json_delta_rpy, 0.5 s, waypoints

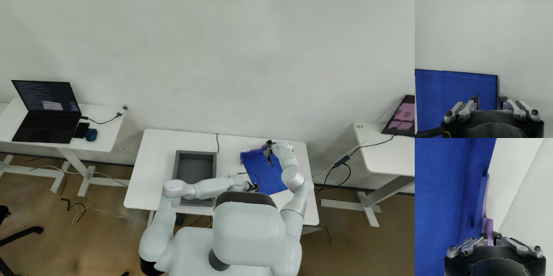R 793 -326 76, 60 11 -79, 70 41 58, 11. L 473 -263 23, 21 -56 -80, -28 75 -59, 33. Camera -105 45 1452, 56 2 -83, 8 -100 2

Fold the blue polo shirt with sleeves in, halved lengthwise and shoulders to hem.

{"right": {"position": {"x": -0.1, "y": -0.2, "z": -0.1}, "rotation": {"roll": 0.1, "pitch": 0.0, "yaw": 0.0}, "grip": 0.00}, "left": {"position": {"x": -0.1, "y": 0.5, "z": -8.2}, "rotation": {"roll": 0.4, "pitch": 0.2, "yaw": -0.2}, "grip": 0.00}}
